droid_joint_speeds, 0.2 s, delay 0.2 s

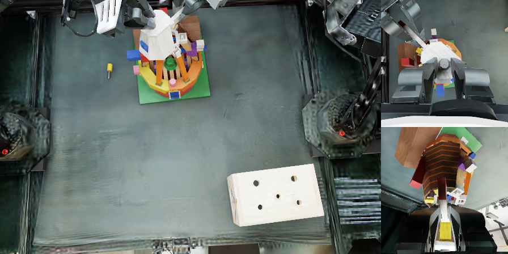R joints -40 19 -28 30 90 103, 218 -24 275, -30 40 -87, -77 -64 -3, 8. L joints 29 2 -16 -16 77 -150, 165 36 339, -3 -52 -86, -100 4 1, 17. Camera -191 -26 901, 23 -2 -97, -5 -100 0

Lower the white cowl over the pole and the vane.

[0.00, 0.00, 0.00, 0.00, 0.00, 0.00, 1.00, -0.02, 0.01, -0.03, 0.04, -0.01, -0.03, 1.00]
